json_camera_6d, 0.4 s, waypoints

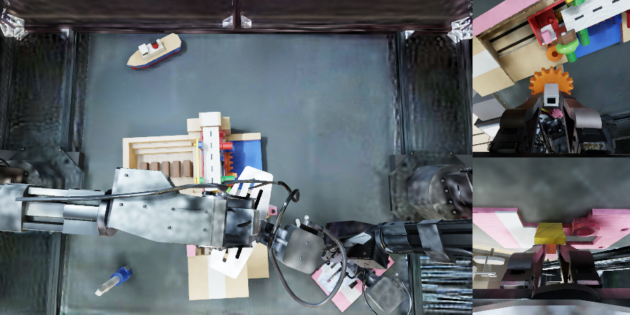R 279 275 648, 46 61 64, 75 -66 9, 12. L 25 106 488, 24 21 95, 36 -93 12, 19. Camera 699, 0 -12 -99
{"right": {"position": [0.279, 0.275, 0.648], "rotation": [-0.474, -0.437, 0.765, 0.748, -0.658, 0.088], "gripper": 0.012}, "left": {"position": [0.025, 0.106, 0.488], "rotation": [-0.904, -0.310, 0.294, 0.356, -0.927, 0.116], "gripper": 0.019}}

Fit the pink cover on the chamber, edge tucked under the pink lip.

{"right": {"position": [0.279, 0.275, 0.648], "rotation": [-0.474, -0.437, 0.764, 0.748, -0.658, 0.088], "gripper": 0.000}, "left": {"position": [0.025, 0.107, 0.490], "rotation": [-0.873, -0.395, 0.288, 0.440, -0.891, 0.111], "gripper": 0.000}}
